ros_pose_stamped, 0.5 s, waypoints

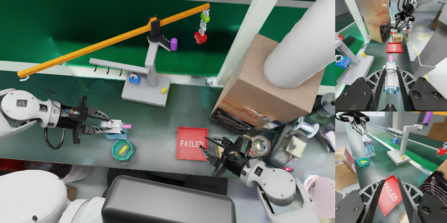R 236 -96 157, 40 75 -53, 88 -47 0, 36. L 229 225 195, 13 -77 -62, -99 -17 0, 27. Camera 107 6 907, 27 5 -96, 20 -98 0
right_pose: {position: {x: 0.2364, y: -0.0960, z: 0.1568}, orientation: {x: -0.750, y: -0.451, z: -0.415, w: 0.247}}
right_gripper: {position: 0.0364}
left_pose: {position: {x: 0.2286, y: 0.2248, z: 0.1951}, orientation: {x: 0.687, y: -0.582, z: 0.333, w: 0.281}}
left_gripper: {position: 0.0267}

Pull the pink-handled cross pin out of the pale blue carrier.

right_pose: {position: {x: 0.2363, y: -0.0959, z: 0.1568}, orientation: {x: -0.750, y: -0.451, z: -0.416, w: 0.247}}
right_gripper: {position: 0.0360}
left_pose: {position: {x: 0.2619, y: 0.1151, z: 0.1541}, orientation: {x: 0.628, y: -0.637, z: 0.318, w: 0.316}}
left_gripper: {position: 0.0000}
